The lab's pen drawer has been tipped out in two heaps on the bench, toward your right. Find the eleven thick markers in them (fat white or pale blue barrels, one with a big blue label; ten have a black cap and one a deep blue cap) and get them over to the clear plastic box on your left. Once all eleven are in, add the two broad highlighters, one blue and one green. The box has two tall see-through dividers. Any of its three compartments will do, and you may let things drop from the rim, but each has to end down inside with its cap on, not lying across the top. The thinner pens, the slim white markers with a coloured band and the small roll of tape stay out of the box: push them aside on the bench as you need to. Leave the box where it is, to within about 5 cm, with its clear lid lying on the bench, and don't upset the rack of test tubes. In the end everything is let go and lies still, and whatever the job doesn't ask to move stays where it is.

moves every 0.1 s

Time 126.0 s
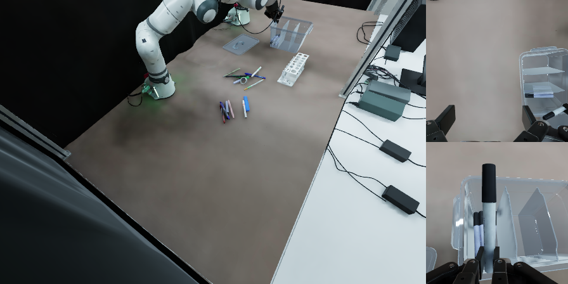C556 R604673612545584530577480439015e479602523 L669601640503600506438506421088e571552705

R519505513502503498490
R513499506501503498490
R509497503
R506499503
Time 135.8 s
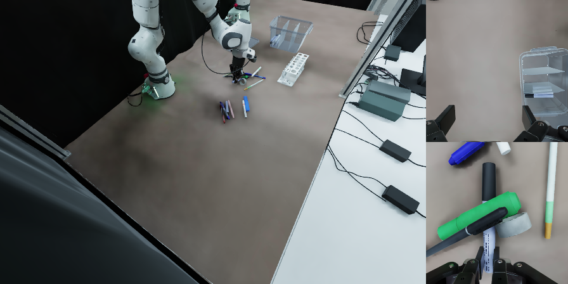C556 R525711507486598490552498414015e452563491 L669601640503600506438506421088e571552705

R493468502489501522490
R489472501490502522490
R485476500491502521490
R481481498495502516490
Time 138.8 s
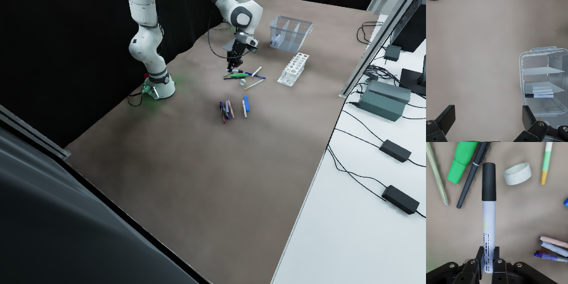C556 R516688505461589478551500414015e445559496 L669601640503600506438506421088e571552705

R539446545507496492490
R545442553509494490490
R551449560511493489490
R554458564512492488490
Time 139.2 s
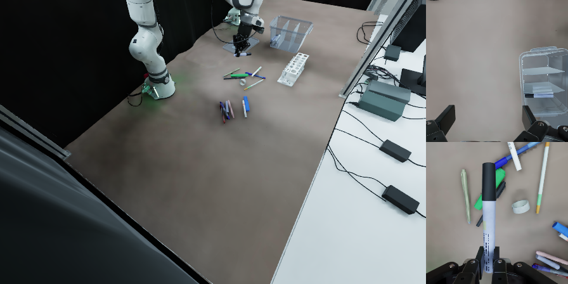C556 R529671521475596485556501417015e441557499 L669601640503600506438506421088e571552705

R557470567512492487490
R561480570513492485490
R564490573514491484490
R566498575514491484490
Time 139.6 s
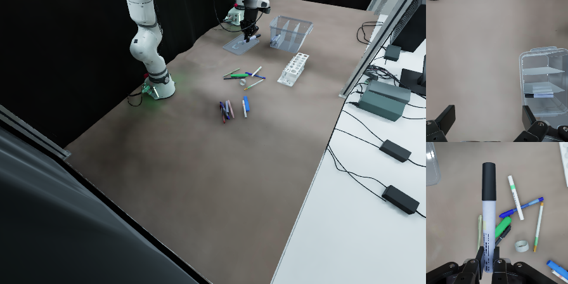C556 R545662540495600495563499422015e442558501 L669601640503600506438506421088e571552705

R568505576514490484490
R570509577514490484490
R572511576512490484490
R573512575510490483490
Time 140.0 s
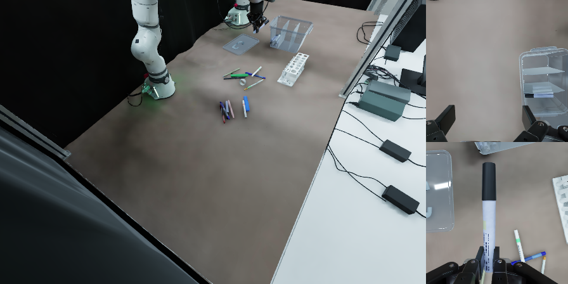C556 R562660562515598510569497428015e450562503 L669601640503600506438506421088e571552705

R575513574508491482490
R575514575508492482490
R576515575507493483490
R576517575506494483490
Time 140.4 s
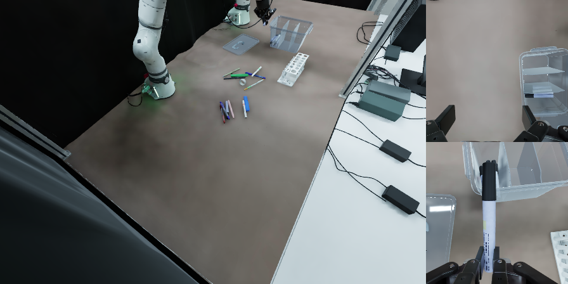C556 R580659584532592523575490435015e461571507 L669601640503600506438506421088e571552705

R576524575505496485490
R575531575504497486490
R569540569502498489490
R563547562501499491490
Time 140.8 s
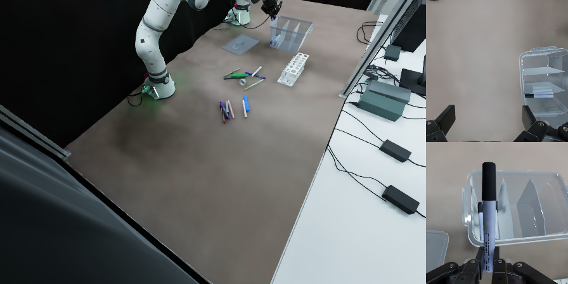C556 R596662604542586530577484438015e473586517 L669601640503600506438506421088e571552705

R551544547499501494490
R540539533498501496490
R528530517497502498490
R520521507496501498490
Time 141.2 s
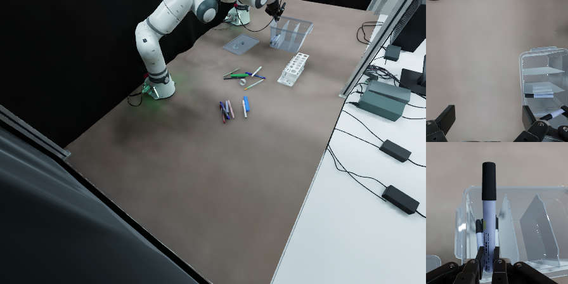C556 R605669614545583533576484437015e479602525 L669601640503600506438506421088e571552705

R514517501495501498490
R509516500494500499490
R506518501494500499490
R505520502494500499490
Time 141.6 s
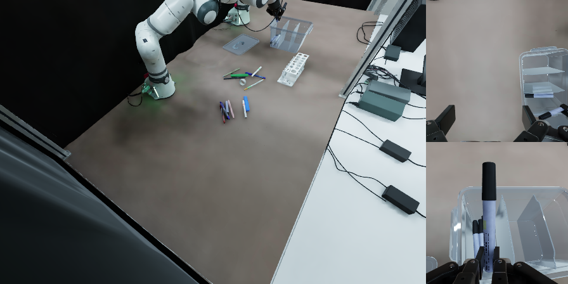C556 R606670614545584531576482437015e480605526 L669601640503600506438506421088e571552705

R506517503496500499490
R507511502
R509501499
R509493497
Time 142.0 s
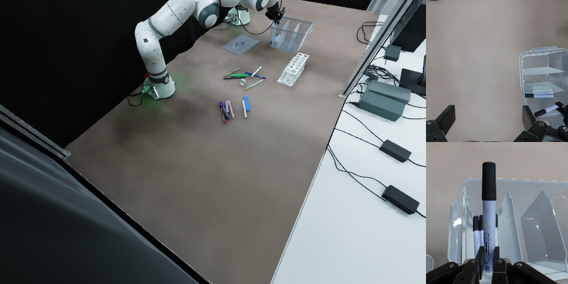C556 R607676615545585528576480439015e480610529 L669601640503600506438506421088e571552705

R506489496
R502491498
R498495499
R496499500
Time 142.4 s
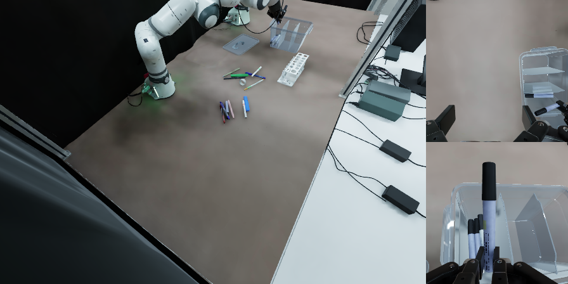C556 R609673614546584528575479438015e480611529 L669601640503600506438506421088e571552705

R495501500
R495501500
R496501500
R496501500
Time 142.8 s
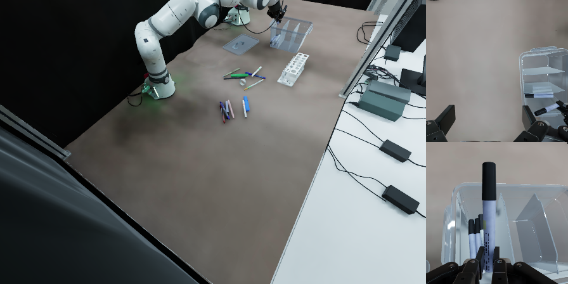C556 R609674615546584528575480437015e480611529 L669601640503600506438506421088e571552705

R496500499
R497499499
R498498499
R499498499
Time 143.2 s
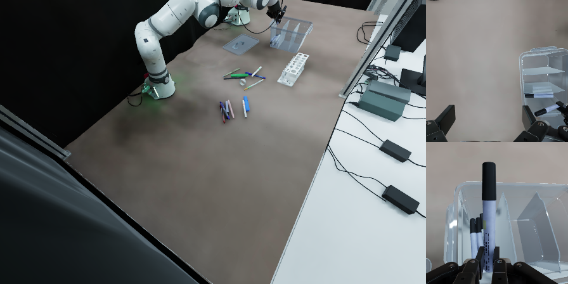C556 R608674615546584528576480438015e480610529 L669601640503600506438506421088e571552705

R500498498
R500500498
R501500498
hold
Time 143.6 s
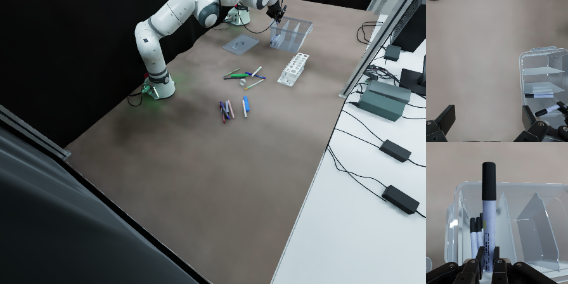C556 R608673614546584528576480438015e480609529 L669601640503600506438506421088e571552705

hold
hold
hold
hold
R500500501501500499514
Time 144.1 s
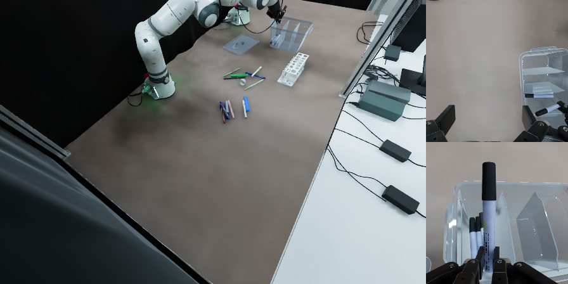C556 R608673614546584528575480438015e480609528 L669601640503600506438506421088e571552705

R500500501501500499513
R494498492501500500513
R489497483
R475491462502506504500
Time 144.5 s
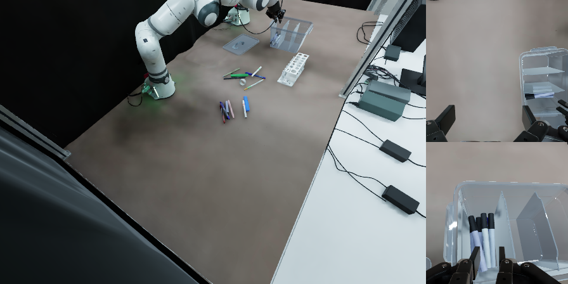C556 R607673613547583530575481437028e479605526 L669601640503600506438506421088e571552705

R462487445503511507500
R448485428505519512500
R437485417507524515500
R430489411509529518500
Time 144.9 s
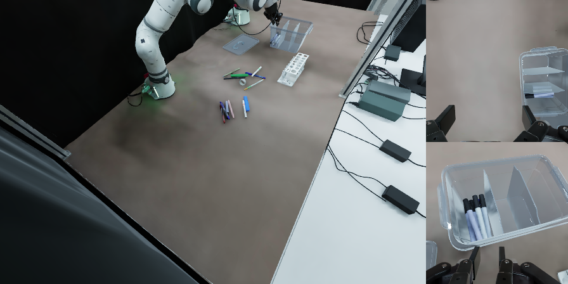C556 R597669595544586527563491423028e473587515 L669601640503600506438506421088e571552705

R428493410511533520500
R428498410511538520500
R431500413511541520500
R434500416511544520500
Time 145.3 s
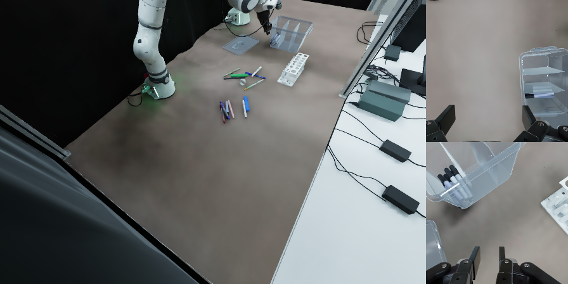C556 R578669569534591521530510405028e458568505 L669601640503600506438506421088e571552705

R437499418511546519500
R439498417510548519500
R441497417509550519500
R442495419508551518500
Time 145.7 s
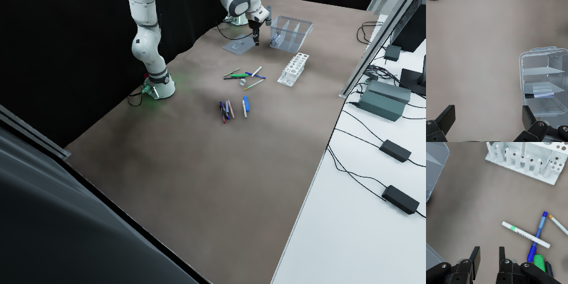C556 R560672544524596514479519404028e443558501 L669601640503600506438506421088e571552705

R443494421507551516500
R444493423506551515500
R445492425505550514500
R446492426504549512500
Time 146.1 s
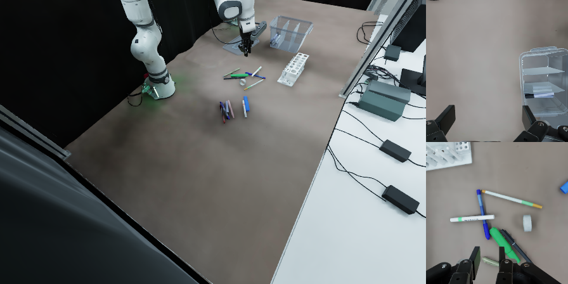C556 R542674518513599506431514429028e429553499 L669601640503600506438506421088e571552705

R447492427503548510500
R448497429502545509500
R449502429502543507500
R452512432501538506500
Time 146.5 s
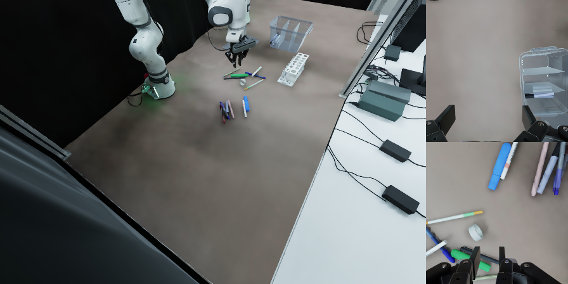C556 R525677495504600502406504467028e419551498 L669601640503600506438506421088e571552705

R454521433500535505500
R463530443499527503500
R472535450498521501500
R486529466499512499500
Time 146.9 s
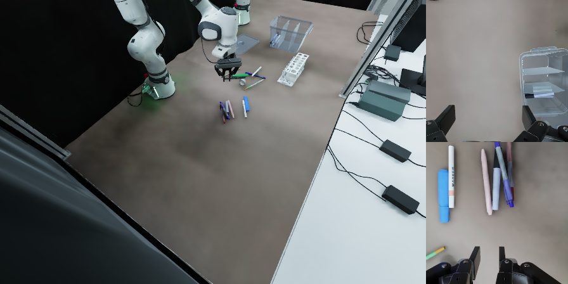C556 R509687477499600500400499495028e417551497 L669601640503600506438506421088e571552705

R497522478500506499500
R508512489
R514505493
R517501495
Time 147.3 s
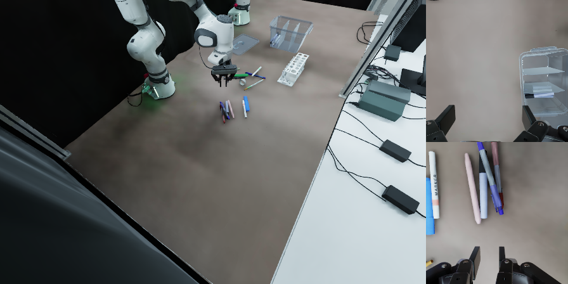C556 R506692474498600500400498499028e418551496 L669601640503600506438506421088e571552705

R517499495
R517499495
R517499495
R516499495
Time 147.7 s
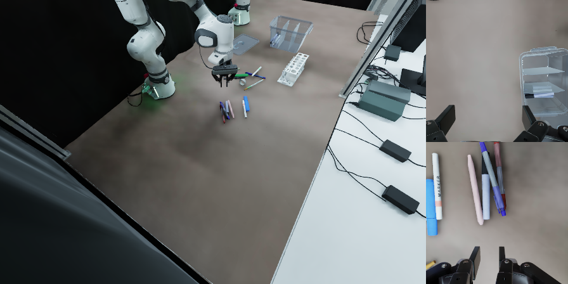C556 R507691473499600500400499499028e419551496 L669601640503600506438506421088e571552705

R513500497
R509500499
R504501501
R501500502
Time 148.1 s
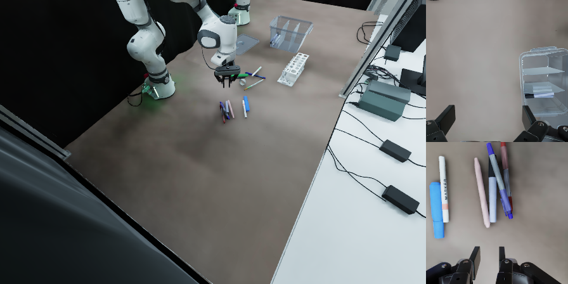C556 R510692472500600500400500499028e421552494 L669601640503600506438506421088e571552705

R499499503
R498498502
R498498501
R497498500
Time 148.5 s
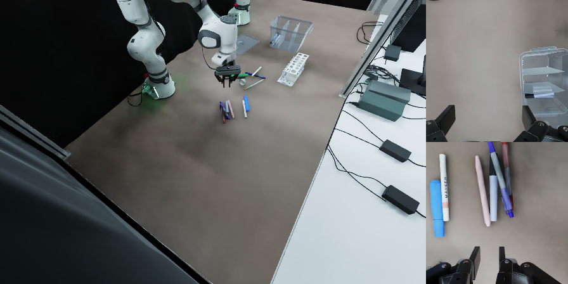C556 R510692473499600500400499498028e422552494 L669601640503600506438506421088e571552705

R497498500
R497498500
R497498500
R497498500
R497498500
R498516500
R499534500
R501552500
R503566500
R504564500
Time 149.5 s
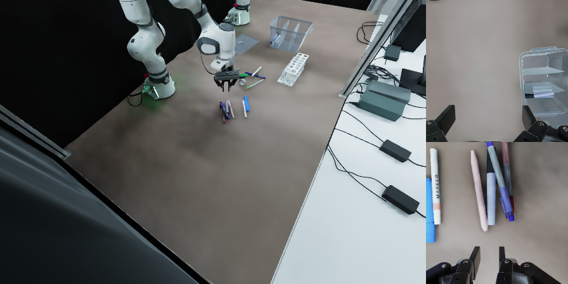C556 R509702473500600499400500498028e429553491 L669601640503600506438506421088e571552705

R504557500
R503542500
R503530500
R505517500
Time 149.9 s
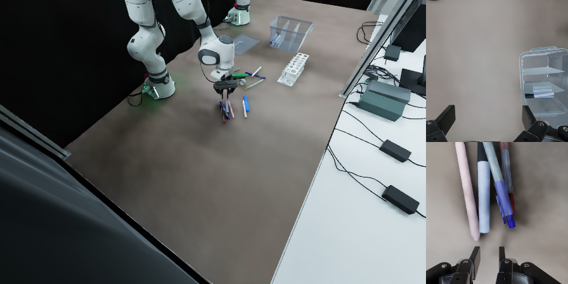C556 R508714473499600500400499498028e439557487 L669601640503600506438506421088e571552705

R506510500
R507506500
R507506500
R507506500
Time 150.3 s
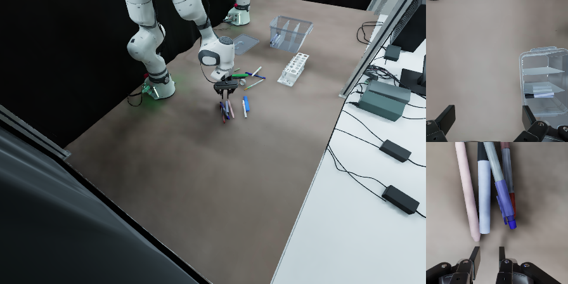C556 R508714473499600500400499498028e440558487 L669601640503600506438506421088e571552705

R505507500
R504506500
R502505500
R501503500
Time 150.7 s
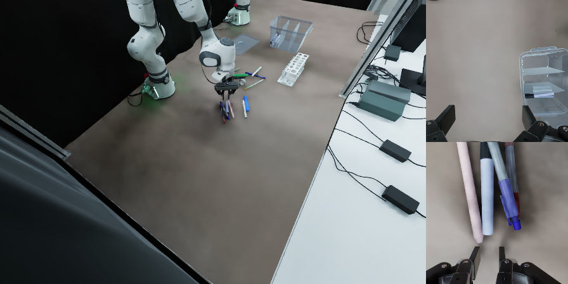C556 R510716473500600500400500499028e442559486 L669601640503600506438506421088e571552705

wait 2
R500498500
R499498500
R499498500
R499498500
R499498500
R499498500
R499498500
R499498498
R499498496
R499498493
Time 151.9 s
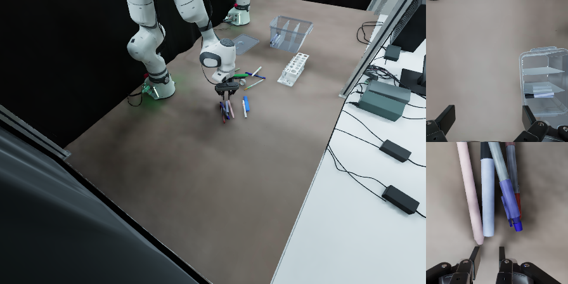C556 R510717473499600500400499499028e443559486 L669601640503600506438506421088e571552705

R500498490
R500498486
R500498483
R500498482
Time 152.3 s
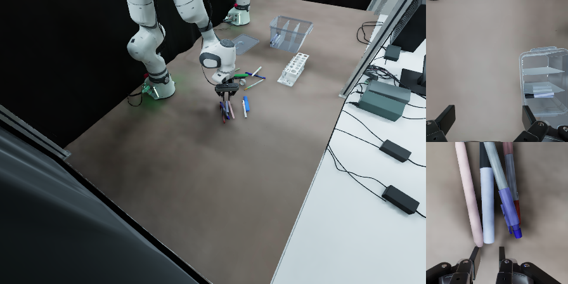C556 R510716470500600500400500500028e443559485 L669601640503600506438506421088e571552705

R499499482
R499499484
R499500485
R499500486
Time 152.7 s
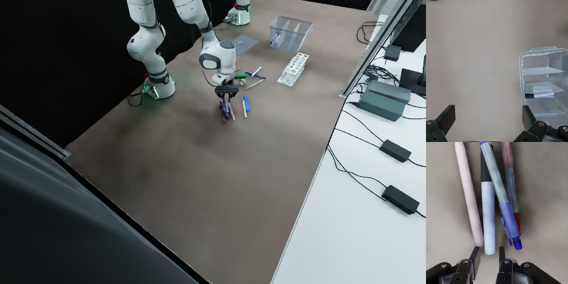C556 R510716466501600499400501500028e442559484 L669601640503600506438506421088e571552705

R499501486
R498501487
R498502490
R498502493
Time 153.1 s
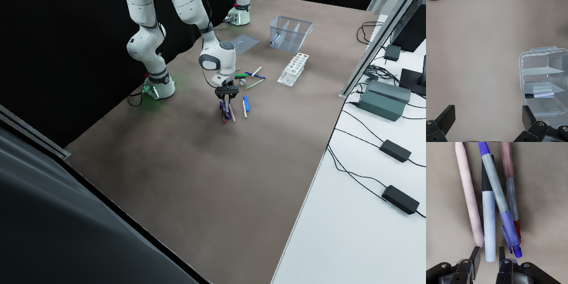C556 R510715464501600499400501500028e442559484 L669601640503600506438506421088e571552705

R498503496
R498503496
R498503496
R498503496
R499503497
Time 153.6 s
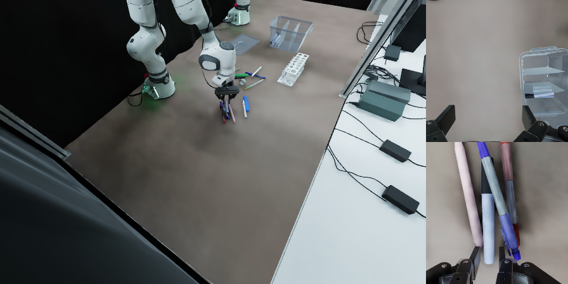C556 R510715463500600499400500499028e442559483 L669601640503600506438506421088e571552705

R500502499
R501502501
R501502503
R501502503
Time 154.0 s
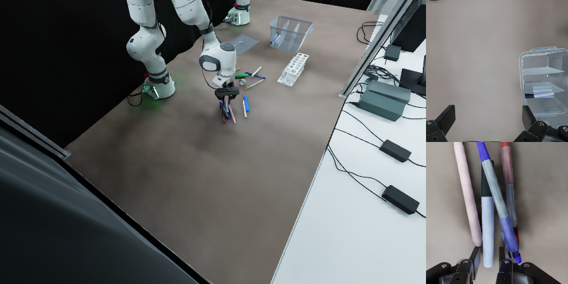C556 R510716462499600500400499498028e443559483 L669601640503600506438506421088e571552705

R501501503
hold
hold
hold
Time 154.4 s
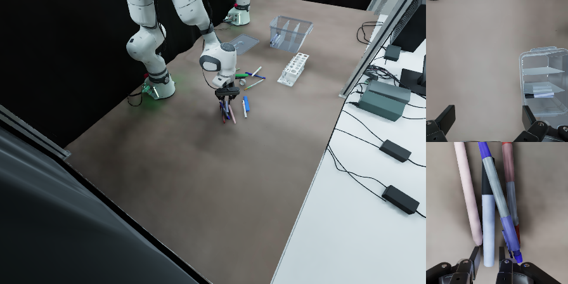C556 R510716463499600500400499498028e443559482 L669601640503600506438506421088e571552705

hold
R500499500500500500472
R500499500500500500472
R500499500500500500474
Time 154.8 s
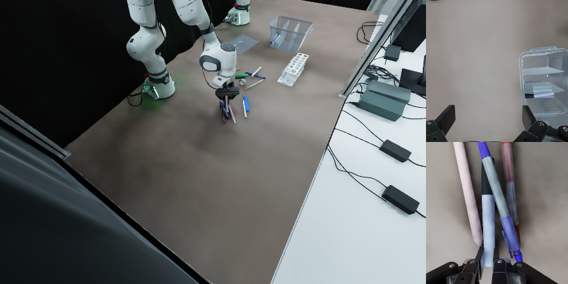C556 R510716463499600500400499499015e443559482 L669601640503600506438506421088e571552705

R500498500500500500485
R499493501504500500485
R499487501508500500485
R499478502515499500490
